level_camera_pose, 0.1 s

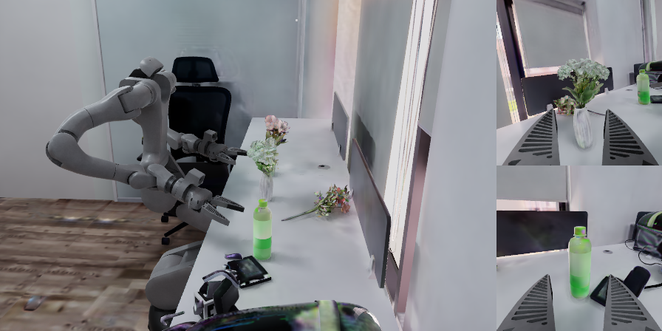R -49 676 1357, 87 26 -42, -44 0 -90, 100. L -35 644 1865, 78 2 -63, -63 14 -77, 88. Camera 809, 0 34 94, 100 0 0
R488669589587526458456500410100 L491661716578502437437514423088

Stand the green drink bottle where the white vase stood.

R489670588587526458456500410094 L491661716578502437437514423090
